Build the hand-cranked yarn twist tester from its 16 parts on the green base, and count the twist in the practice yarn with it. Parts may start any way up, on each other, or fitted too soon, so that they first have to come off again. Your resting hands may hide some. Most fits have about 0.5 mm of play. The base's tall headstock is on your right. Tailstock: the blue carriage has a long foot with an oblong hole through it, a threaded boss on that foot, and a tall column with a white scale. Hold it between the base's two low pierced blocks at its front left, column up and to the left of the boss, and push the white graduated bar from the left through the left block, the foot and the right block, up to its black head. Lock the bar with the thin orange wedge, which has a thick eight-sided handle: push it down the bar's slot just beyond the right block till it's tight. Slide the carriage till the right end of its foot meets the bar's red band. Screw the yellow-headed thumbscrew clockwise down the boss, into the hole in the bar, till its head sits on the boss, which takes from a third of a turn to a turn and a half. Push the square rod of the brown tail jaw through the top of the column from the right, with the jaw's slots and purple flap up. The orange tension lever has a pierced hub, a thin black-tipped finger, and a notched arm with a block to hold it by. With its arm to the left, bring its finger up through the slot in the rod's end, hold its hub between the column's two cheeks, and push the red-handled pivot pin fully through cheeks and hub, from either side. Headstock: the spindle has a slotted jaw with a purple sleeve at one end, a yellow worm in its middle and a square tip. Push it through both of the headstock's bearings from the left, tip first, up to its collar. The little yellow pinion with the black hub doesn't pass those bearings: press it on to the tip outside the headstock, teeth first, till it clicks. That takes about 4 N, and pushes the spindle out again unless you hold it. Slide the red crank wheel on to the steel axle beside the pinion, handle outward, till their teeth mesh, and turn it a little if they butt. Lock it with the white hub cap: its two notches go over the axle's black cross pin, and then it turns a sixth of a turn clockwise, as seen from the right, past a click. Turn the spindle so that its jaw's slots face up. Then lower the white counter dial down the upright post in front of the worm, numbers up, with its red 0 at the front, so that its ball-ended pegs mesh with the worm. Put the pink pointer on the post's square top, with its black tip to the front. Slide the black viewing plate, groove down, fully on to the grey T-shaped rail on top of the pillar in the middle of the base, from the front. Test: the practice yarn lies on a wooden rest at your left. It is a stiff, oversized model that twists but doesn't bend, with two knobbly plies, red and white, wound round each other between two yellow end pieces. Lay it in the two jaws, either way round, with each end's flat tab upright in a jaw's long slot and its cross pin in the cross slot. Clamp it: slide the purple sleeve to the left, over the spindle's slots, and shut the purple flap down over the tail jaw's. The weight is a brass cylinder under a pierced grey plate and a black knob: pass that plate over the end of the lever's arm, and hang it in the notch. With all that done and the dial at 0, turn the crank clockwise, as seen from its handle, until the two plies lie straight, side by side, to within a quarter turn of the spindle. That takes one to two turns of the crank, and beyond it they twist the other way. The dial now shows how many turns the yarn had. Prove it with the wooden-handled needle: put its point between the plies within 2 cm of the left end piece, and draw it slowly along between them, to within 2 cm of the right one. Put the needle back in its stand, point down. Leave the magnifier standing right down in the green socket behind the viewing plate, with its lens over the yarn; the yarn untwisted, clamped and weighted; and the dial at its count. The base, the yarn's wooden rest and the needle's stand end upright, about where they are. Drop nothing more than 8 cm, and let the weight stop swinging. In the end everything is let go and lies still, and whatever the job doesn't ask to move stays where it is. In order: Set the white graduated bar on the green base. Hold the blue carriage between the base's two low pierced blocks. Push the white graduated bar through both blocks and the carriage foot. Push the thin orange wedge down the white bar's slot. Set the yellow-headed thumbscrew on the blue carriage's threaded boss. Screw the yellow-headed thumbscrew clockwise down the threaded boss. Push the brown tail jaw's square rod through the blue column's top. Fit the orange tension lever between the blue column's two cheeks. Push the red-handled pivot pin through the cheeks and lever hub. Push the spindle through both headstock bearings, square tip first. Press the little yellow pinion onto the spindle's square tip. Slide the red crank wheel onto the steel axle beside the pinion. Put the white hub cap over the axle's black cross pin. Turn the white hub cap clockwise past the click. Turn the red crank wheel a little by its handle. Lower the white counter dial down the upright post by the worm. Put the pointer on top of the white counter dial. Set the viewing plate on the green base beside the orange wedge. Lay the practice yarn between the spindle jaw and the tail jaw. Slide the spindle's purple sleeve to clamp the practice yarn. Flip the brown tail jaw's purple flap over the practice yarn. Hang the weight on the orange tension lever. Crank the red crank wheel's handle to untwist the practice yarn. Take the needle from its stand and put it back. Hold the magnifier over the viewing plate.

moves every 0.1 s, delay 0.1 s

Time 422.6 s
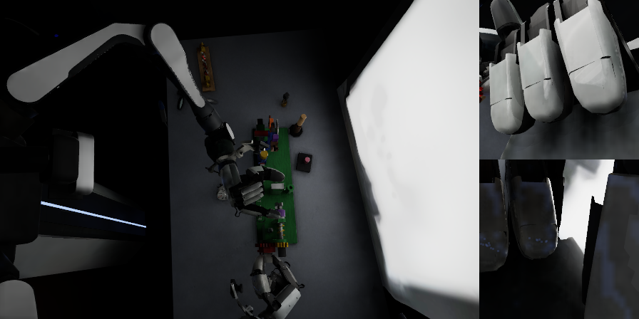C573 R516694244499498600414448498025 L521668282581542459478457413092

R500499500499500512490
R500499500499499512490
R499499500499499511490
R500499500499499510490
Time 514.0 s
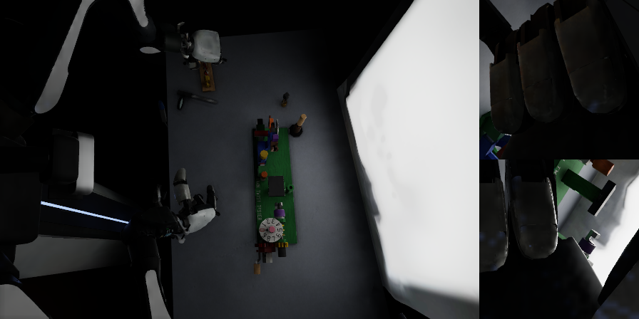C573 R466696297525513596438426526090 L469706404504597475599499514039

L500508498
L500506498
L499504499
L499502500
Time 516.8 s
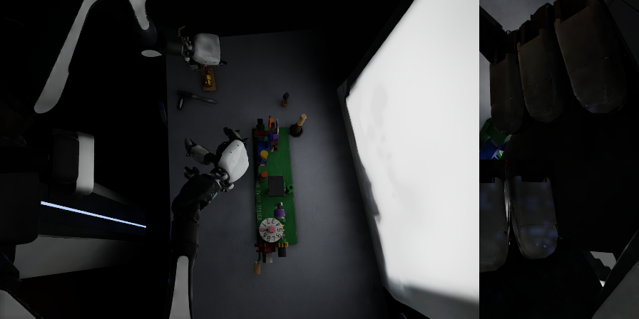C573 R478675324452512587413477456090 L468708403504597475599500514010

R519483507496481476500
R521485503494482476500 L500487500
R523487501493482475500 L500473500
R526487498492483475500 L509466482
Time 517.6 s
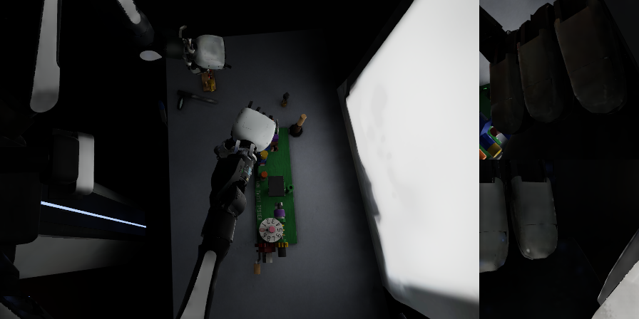C573 R496667323446569548447516417090 L473694388503597477599500512010

R539487483487487475500 L519463442496501498494
R541484480486488476500 L519464439494500498494
R543483477485489476500 L520466438494500498494
R545481472484489477500 L522468433491500498494
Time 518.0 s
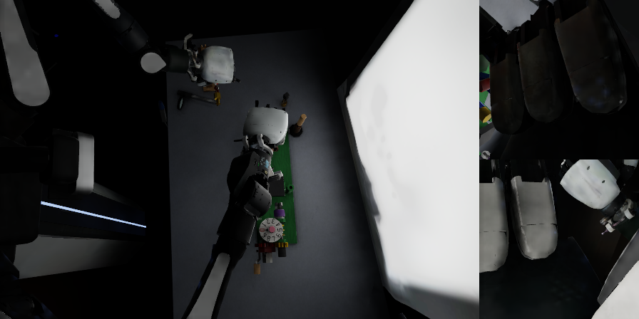C573 R511663315469592523470514406090 L480680369502598480599500510010

R546479469483489478500 L523470431491500498494
R547476464481491478500 L525473429492501498494
R547474461481492479500 L526475430493502499494
R544472459481492482500 L528478431495503500494
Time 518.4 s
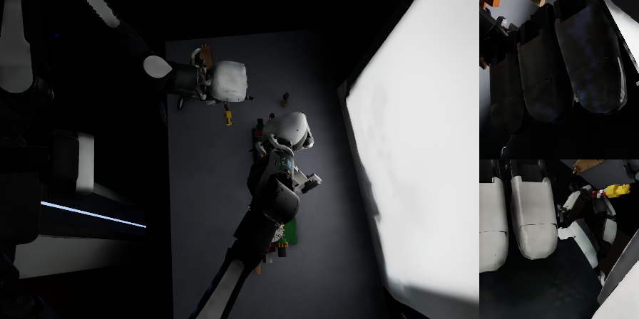C573 R530656302501600495487495401090 L489669346503596474599500510009

R542472456480493484500 L530480432496503499495
R538470453479494485500 L533486433498504499495
R535470452480495487500 L535491433498504500495
R530469451480496490500 L539502436499504500495
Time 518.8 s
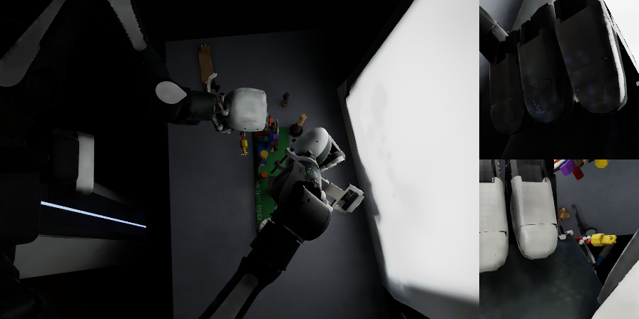C573 R546646284527591468494468405090 L500662322503595469600499507009

R528469448480497492500 L542511440499503500495
R516480469489499496500 L542528452
R504492490 L542540461
R499498501 L531544477
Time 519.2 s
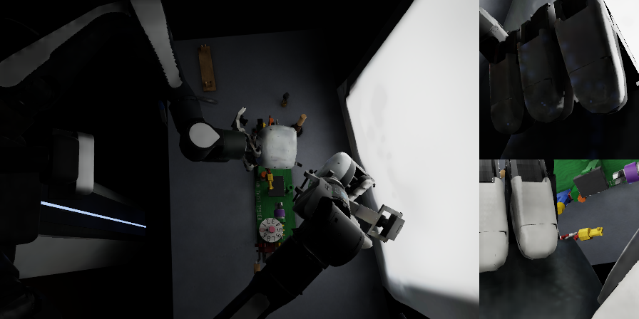C573 R556637268538578451493449414090 L517667302503595468600499505009

R498500502 L520541488
L509524496
L503510500
L502501500
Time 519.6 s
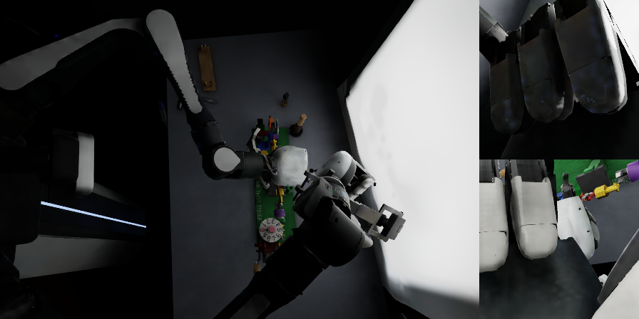C573 R556636269538579451493450414090 L523680298501595468600500504009

hold
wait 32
L499500498500502501495
L499501495499504502495
L499502495499503502495
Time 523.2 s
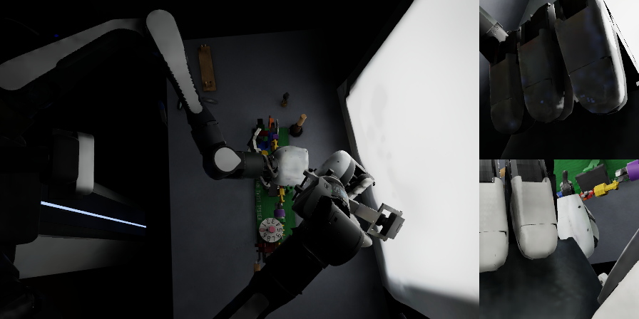C573 R555636269538579451493450414090 L523680298500595468600500503009

L499503497499502502495
L500505500
L500506500
L500505501
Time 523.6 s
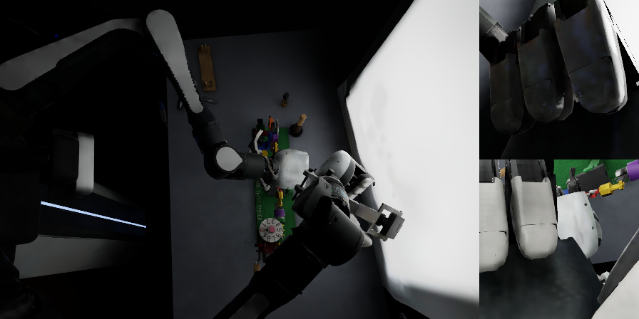C573 R555636269538579451493450414090 L523681296498594467600503500009

L500502500
hold
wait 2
L500503500
L500505500
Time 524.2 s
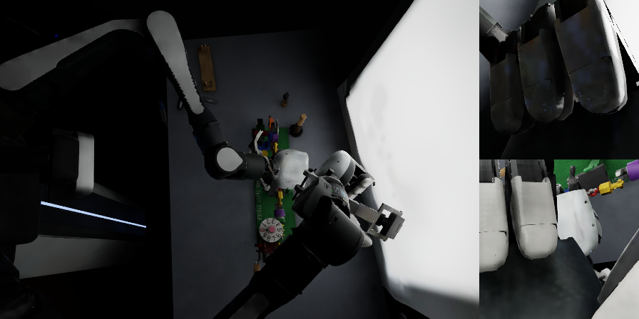C573 R555636269538579451493450414090 L523682297497594467600503500009

L500506501
L500506501
L500506501
L500506501
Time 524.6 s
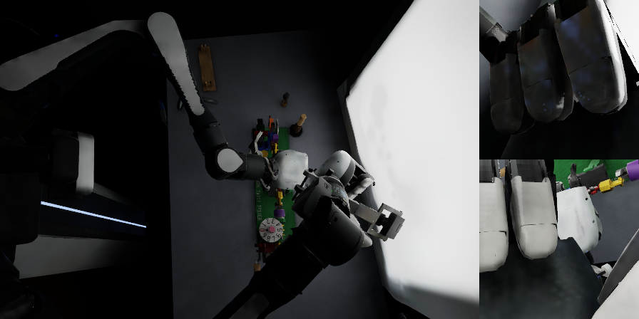C573 R555636269538579451493450414090 L523684297497594467600503500009

L500506500
L500506500
L500504498
L500502496
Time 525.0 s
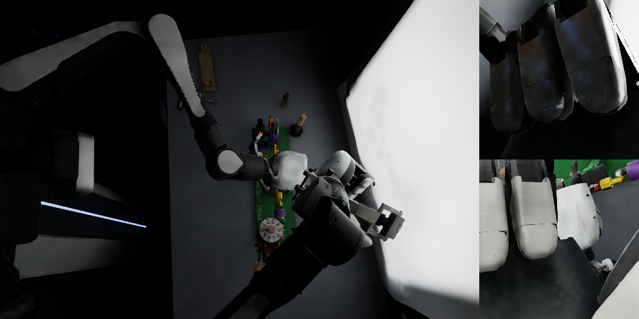C573 R555636269538579451493450414090 L524686297498595467600503500009

L499501494
L500501493
L500500494
L500500497
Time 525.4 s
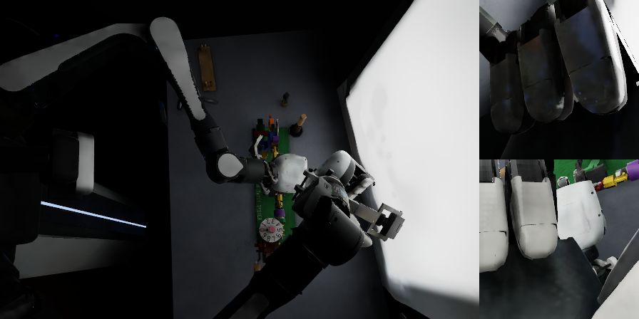C573 R555636269538579451493450414090 L524687295497595468600503500009

hold
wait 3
L499502499502500500495
L499504499504501500495
L499504498504501500495
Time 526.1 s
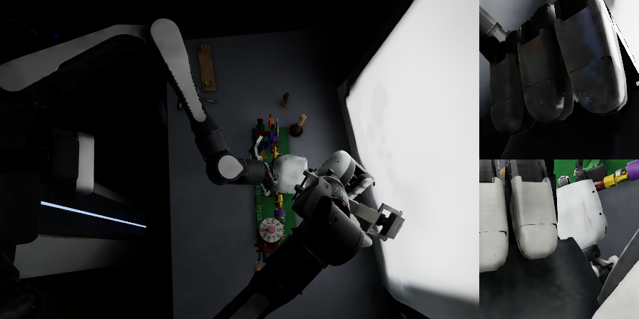C573 R555636269538579451493450414090 L524687295498595469600503501009

L499505499503500500495
L499505499503500500495
L499506500503500500495
L499504500
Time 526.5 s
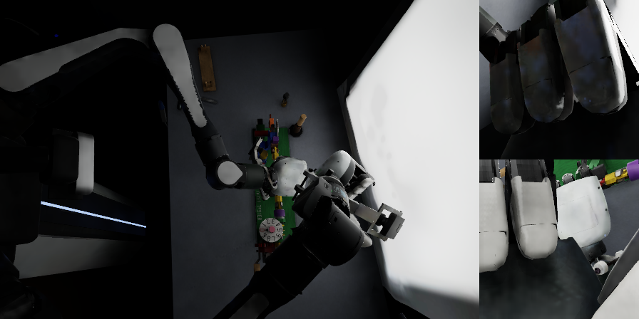C573 R555636269538579451493450414090 L524688295498597474600502501009

L499503500
L499503500
L499503500
L500500500
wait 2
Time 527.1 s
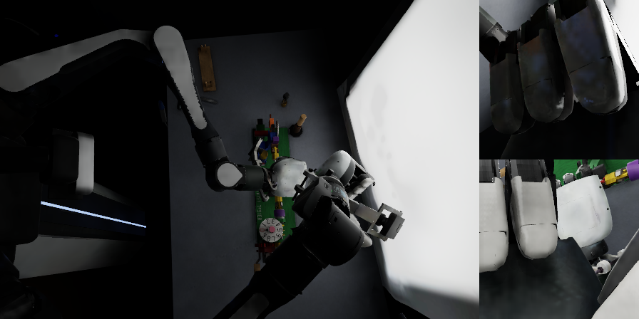C573 R555636269538579451493450414090 L524688295499597475600502501009

hold
L500500500500500500532
L500500500500500500532
L500500500500500500523
L501499502500499499514
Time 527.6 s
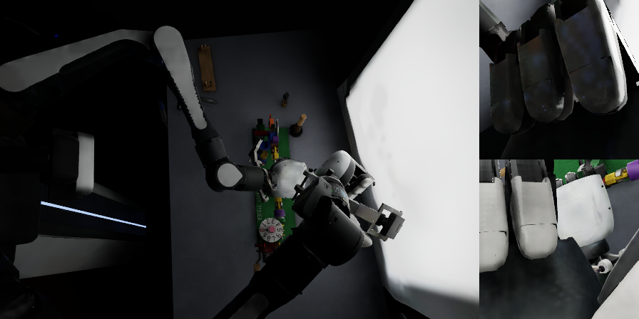C573 R555636269538579451493450414090 L523689295498597475600502500023

L501498502500499499509
L500499502501500499506
L500499501501500500505
L500500501500500500505
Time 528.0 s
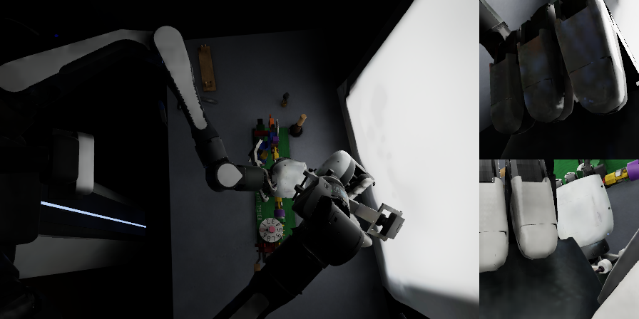C573 R555636269538579451493450414090 L524689295498597475600502500030

hold
hold
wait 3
R500500500500500500460 L500487502
R501500500500500500460 L501474504
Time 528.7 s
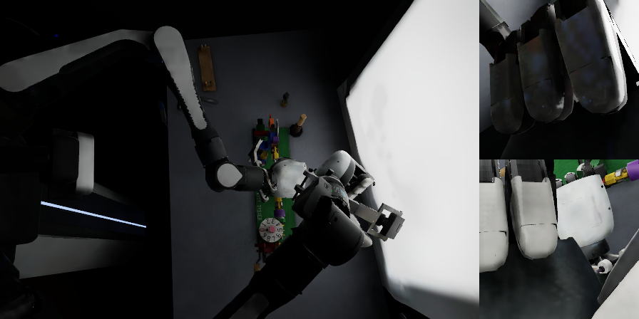C573 R555636269538579451493450414086 L523688295498597475600503500031

R500500500500500500472 L505462511498501498500
R500500500500500500488 L509458518496502496500
L513472541497501498500
L518485560
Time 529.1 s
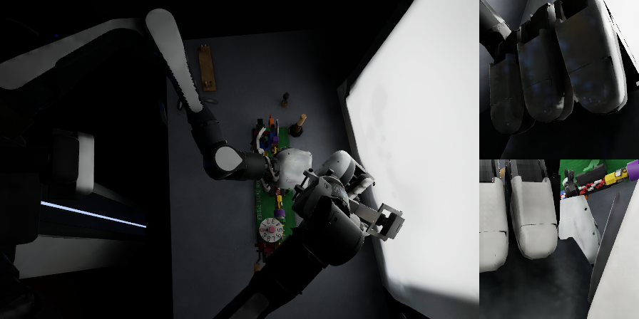C573 R555636269538579451493450414054 L525676298499596472600500496031

R489515502504512498500 L517494572
R477531504508523495500 L516495576500497500500
R470538510509524493500 L513502575502496501500
R468539510510524494500 L511509573503494502500
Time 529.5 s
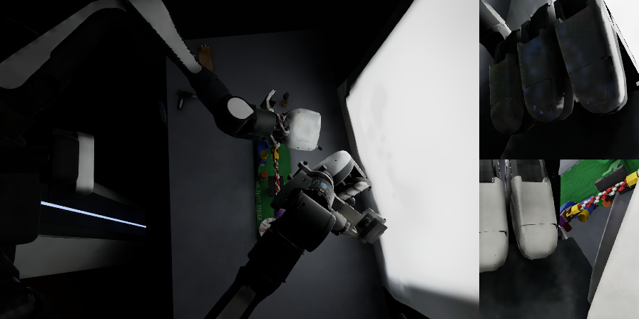C573 R551642269528581449468457415054 L531673323498596473600500496031

R471536510509524494500 L506508547502495501500
R472534511509524495500 L503502520
R472533511508524496500 L501499502
R471533512508524496500 L501500496
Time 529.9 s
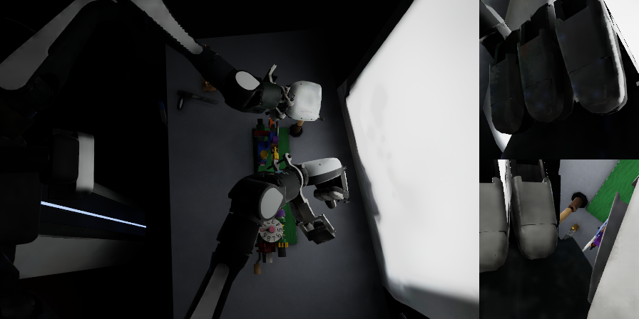C573 R542654270515587454432476431054 L533675340499597476600502502031

R472532511507525496500 L501500497
R473532510507526496500 L501500498
R475532510507527496500
R476532510508527496500
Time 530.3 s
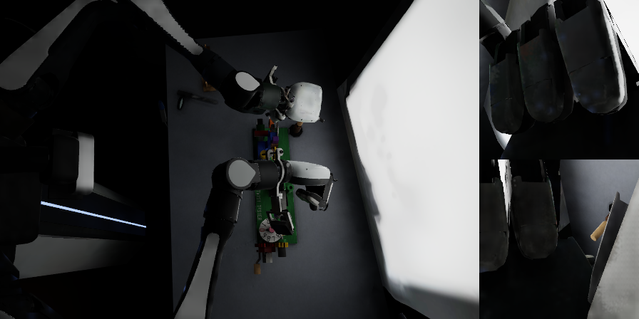C573 R533665273505593464408490461054 L533675339498597476600502501031

R477533507507526496500
R478535506506525497500
R485536503503515499500
R492535500499504500500
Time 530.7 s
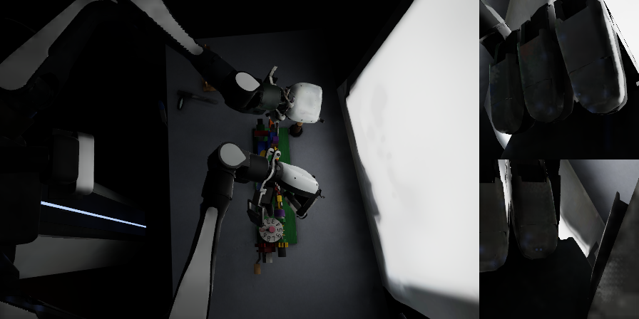C573 R526677274499597475400498496054 L533675339498597475600502501031

R497528498
R498523496
R499512498
R500505499
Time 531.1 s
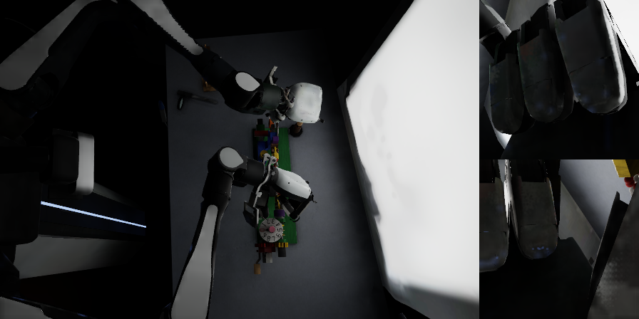C573 R524686273499596473400498498054 L533675339498597475600502501031

R500501500
hold
hold
R500501500500500500460
R500501500500500500460
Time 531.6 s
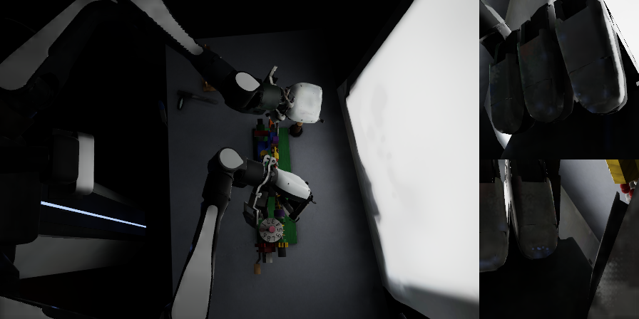C573 R524687273499596473400498498048 L533675339498597475600502501031

R500500501500500500460
R500500501500500500478
R500500500500500500478
R500500500500500500478
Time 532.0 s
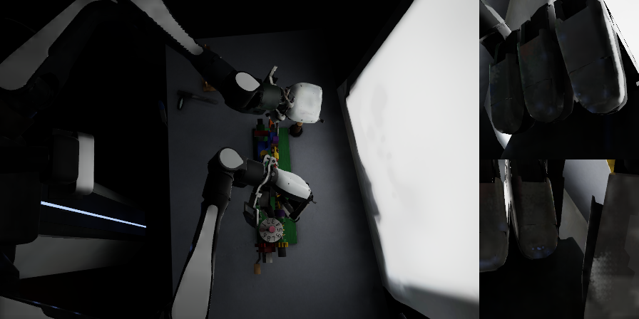C573 R525687273499596473400499498026 L533675339498597475600502501031

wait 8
R500500503
R500500506
R500500506
R500500508
R500500509
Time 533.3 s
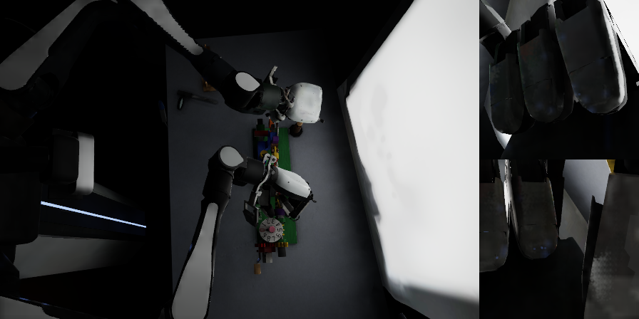C573 R525687274499596472400499498026 L533675339498597475600502501031

R500500500
R500500500
hold
hold
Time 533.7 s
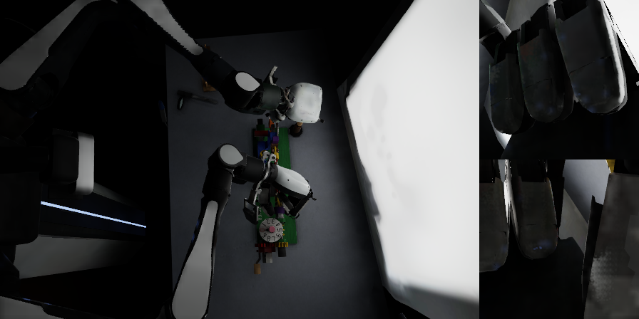C573 R525687275499596472400499498026 L533675339498597475600502501031

hold
R500500503
R500501506
R500501507
R500501510
R500501510
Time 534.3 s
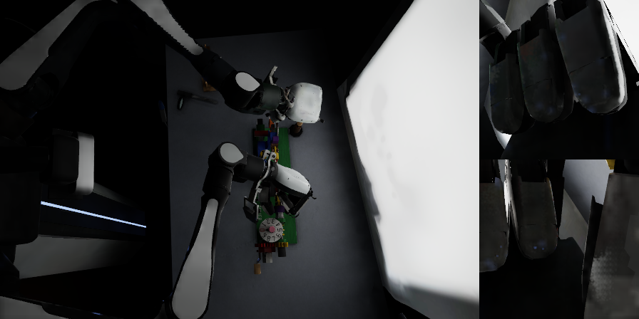C573 R525687276499596472400499498026 L533675338498597475600502501031

R500501511
R500501508
R500501505
R500501505
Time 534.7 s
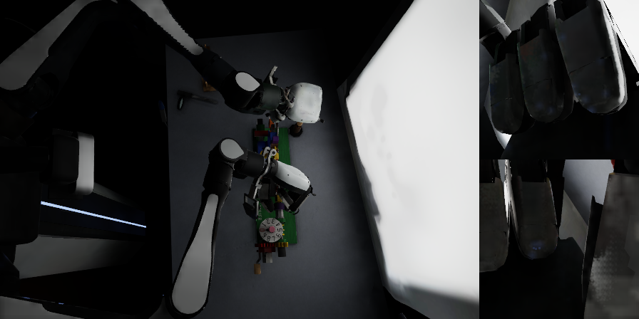C573 R525687278499596471400498499026 L533675338498597475600502501031

R500502505
R500502505
R499501505
R500500500500500500490
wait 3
R500500501500500500523
R500500501500500500523
R500500500500500500519
R499499497499500500511
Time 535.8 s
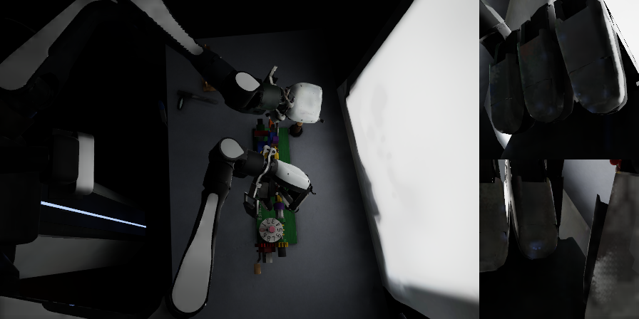C573 R525687279499596473400498498034 L533675338498597475600502501031

R500499496499501500508
R501499497499501500506
R500499498499501500505
hold
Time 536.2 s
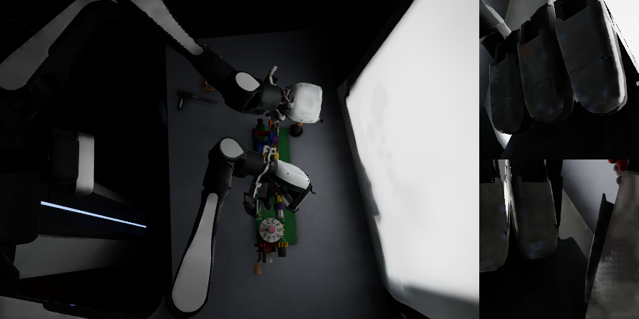C573 R525687279499596472400498498039 L533675338498597475600502501031

hold
hold
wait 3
R501487502 L517484489499510493517
R501475504 L533468478499520486517
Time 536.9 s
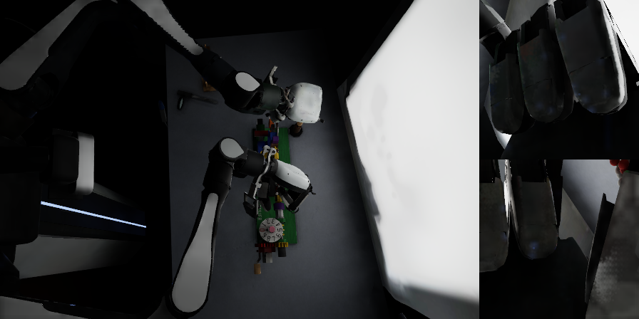C573 R524687278498596472400498499039 L534675338499597475600501499033

R503462499 L539460473500526482513
R504455493 L536463474502527483508
R506457470 L528469475504528485506
R509462451 L523472476506528487505
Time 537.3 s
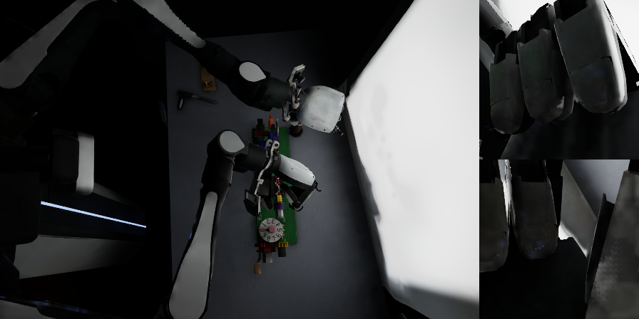C573 R525674277498596471400497497039 L547661327512596474591479464043

R510466438 L516478477508528489500
R511467433 L510483476507528491500
R508479455 L503491481511529494500
R505490478502502498500 L500495487518530493500
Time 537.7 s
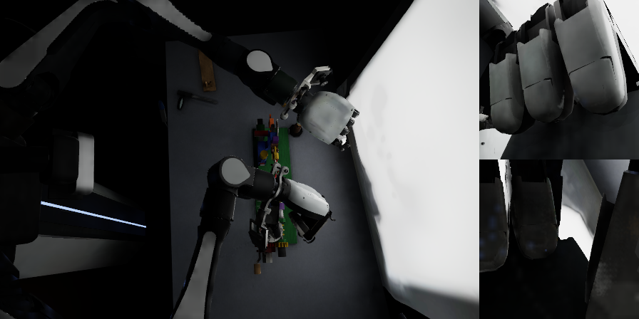C573 R527662258498596471400498499039 L552652318517596478567472431044

R501498494 L493503491516529497500
L488509494515528499500
L483515501516527502500
L479519507517526505500
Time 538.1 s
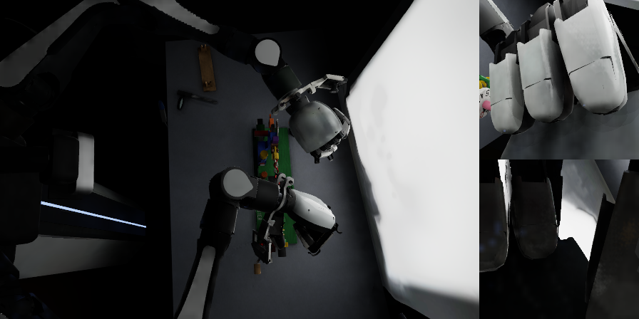C573 R528660255499596472400499499039 L549654314516599493532489406044

L475523515518525507500
L472525520518525509500
L469527529518523512500
L466527534519521514500
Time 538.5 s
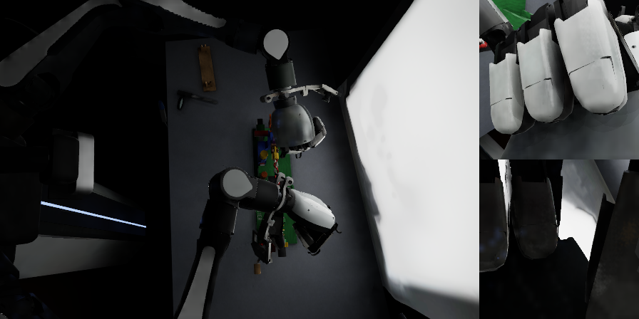C573 R528660255499596472400499499039 L538663320506599514497514401044

L467529539518517516500
L469531541517514518500
L482520526510507511500
L494508509504502504500
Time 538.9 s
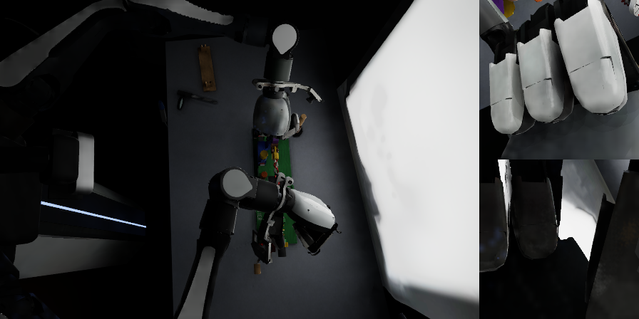C573 R528660255499596472400499499039 L526674335492593537471533410044

hold
L501500498
hold
hold
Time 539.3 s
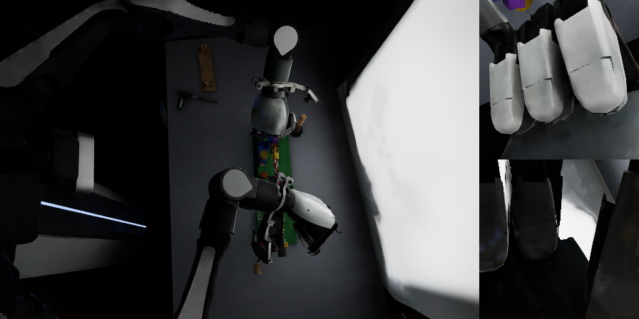C573 R528660255499596472400499499039 L525675336490592539469534411044

L500500497
L500501494
L500501493
L500501494
L500499494
L500498494
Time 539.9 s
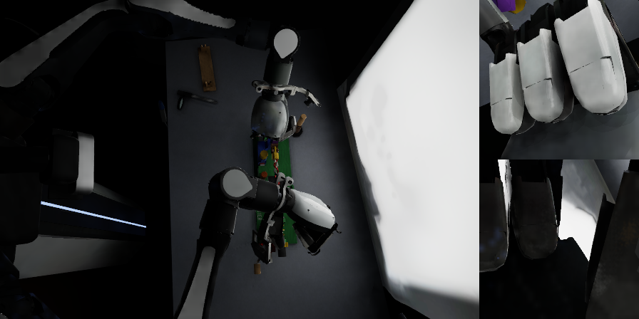C573 R528660255499596472400499499039 L526675334491592538469534411044

L500498493
L501498494
L501498493
L501498490
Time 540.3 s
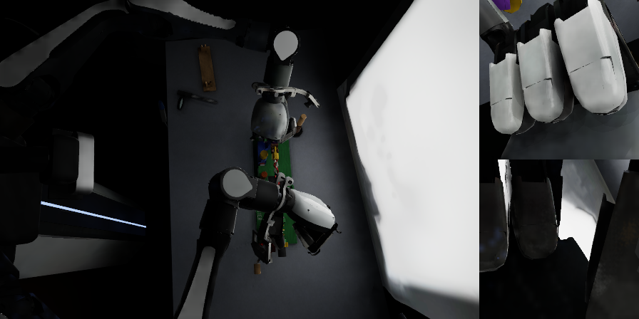C573 R528660255499596472400499499040 L526675333490592539470535411044

L501498489
L501499489
L500500489
L500501489
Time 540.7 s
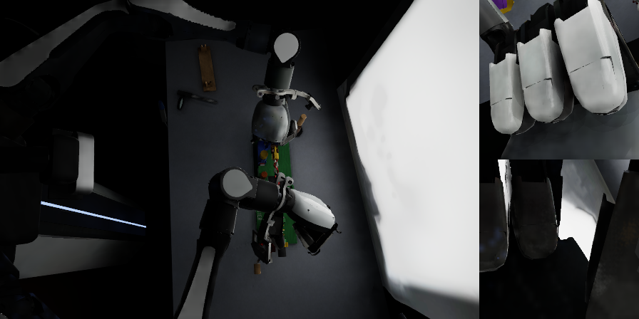C573 R528660255499596472400499499040 L526674330490592539470535411044

L500502489
L500501491
L500502492
L500503492
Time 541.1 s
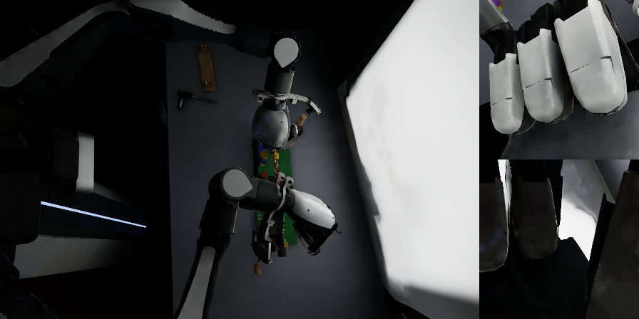C573 R528660255499596472400499499040 L526674328491592539470534411044

L500504491
L500504492
L499506495
L499508497
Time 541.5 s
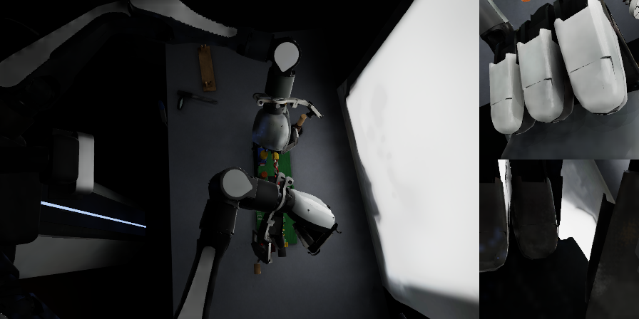C573 R528660255499596472400499499040 L526675326491592538470534411045

L499507499
L499504500
L500500500500500500500
hold
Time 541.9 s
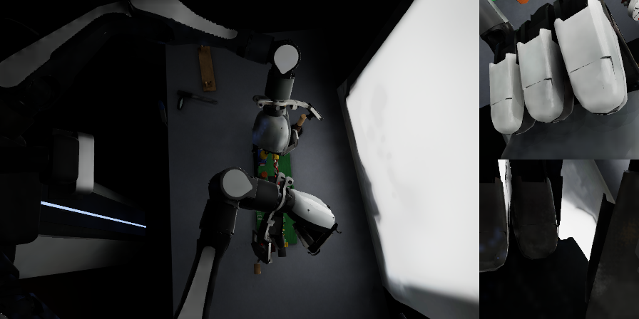C573 R528660255499596472400499499040 L526676325491592537470533411045

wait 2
L500487501
L500473501
L506454498496499495490
L510444495492499490490
L512459499489486493495
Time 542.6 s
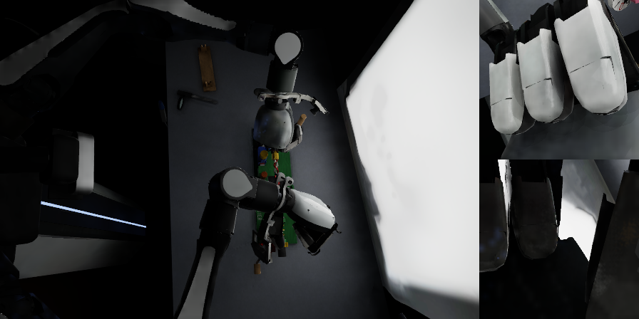C573 R528660255499596472400499499040 L528664323494594535471532410043

L512479501487474499500
L512497504487469502500
L510502504487469504500
L507507505487470506500
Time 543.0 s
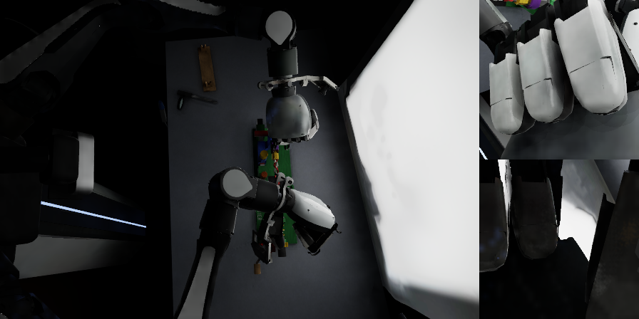C573 R528660255499596472400499499040 L532656322486598515504515401040

L507508505486470507500
L506510506486470508500
L506511507486471508500
L506512508486471508500
